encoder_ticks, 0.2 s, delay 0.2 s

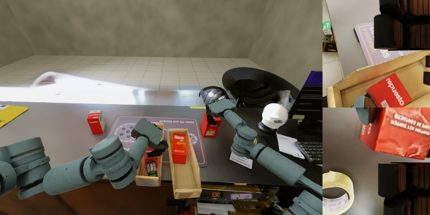R joints 145 -86 37 45 -38 -26 -116, 668 -304 119, -4 -20 -98, -95 30 -2, 67, tips -67 -64 113, -92 -147 119, -66 -155 116, -14 -82 62, 5 -92 53. L joints -146 -99 -21 91 16 -82 147, 452 59 147, -9 44 -89, 99 10 -5, 91, tips -76 64 115, -95 166 113, -72 181 110, -12 83 61, 8 92 53. Torso joints 299. Base. Camera 53 -1 646, 81 0 -59, 0 -100 0
3694,1074,2468,2556,1617,1756,728,67,-67,-64,113,-92,-147,119,-66,-155,116,-14,-82,62,5,-92,53,386,918,1809,3078,2227,1113,3724,91,-76,64,115,-95,166,113,-72,181,110,-12,83,61,8,92,53,299,0,0,2048

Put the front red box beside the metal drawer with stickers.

3697,1077,2465,2576,1649,1739,701,100,-75,-58,118,-101,-165,116,-79,-181,111,-14,-81,62,5,-92,53,409,910,1834,3018,2245,1147,3718,92,-77,63,115,-95,166,113,-72,181,110,-12,82,61,8,92,54,299,0,0,2048
